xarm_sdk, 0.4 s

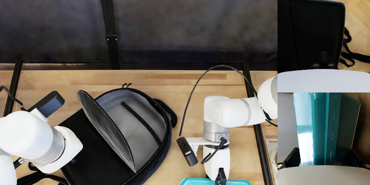R -103 -261 48, -84 0 -54, 54 0 -84, 88. L -19 164 201, 7 -9 -99, -62 77 -12, 0. Camera -192 -15 950, 44 -1 -90, -2 -100 1
right.set_servo_cartesian([-102.6, -260.9, 47.9, -122.6, 0.2, 89.8])
right.set_gripper_position(840)
left.set_servo_cartesian([-18.6, 163.7, 201.3, -173.2, 0.0, -141.1])
left.set_gripper_position(0)

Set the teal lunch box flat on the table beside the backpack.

right.set_servo_cartesian([-63.9, -260.8, 63.0, -125.2, 0.5, 89.4])
right.set_gripper_position(850)
left.set_servo_cartesian([-18.7, 163.9, 201.1, -173.2, 0.0, -141.1])
